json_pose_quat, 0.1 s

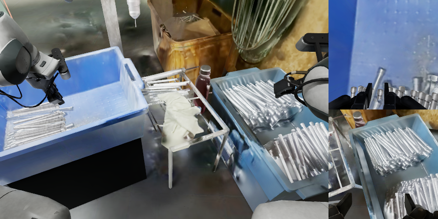R 346 -361 391, 47 1 -88, 0 -100 -1, 89. L 436 403 255, 20 -5 -98, -85 -51 -15, 25. Camera -106 -11 820, 67 3 -74, 4 -100 0
{"right": {"position": [0.346, -0.361, 0.391], "rotation": [0.004, -0.970, 0.000, -0.242], "gripper": 0.089}, "left": {"position": [0.436, 0.403, 0.255], "rotation": [0.030, -0.863, 0.494, -0.099], "gripper": 0.025}}

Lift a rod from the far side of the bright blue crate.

{"left": {"position": [0.441, 0.404, 0.245], "rotation": [0.033, -0.825, 0.559, -0.075]}}
